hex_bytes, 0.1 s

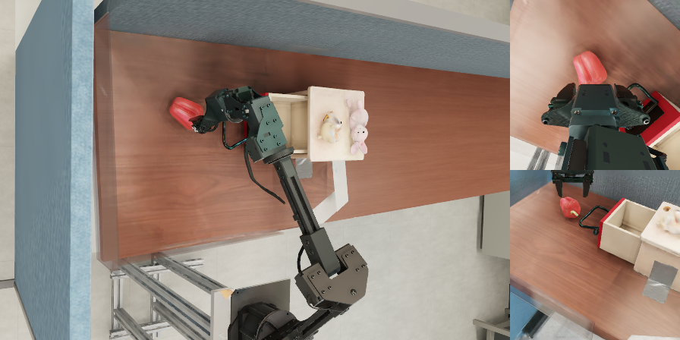R 358 684 57, 1 100 1, 81 -1 59, 52. Camera 762, 55 83 -5, 83 -55 0

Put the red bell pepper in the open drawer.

8167EE8167F27FE790000
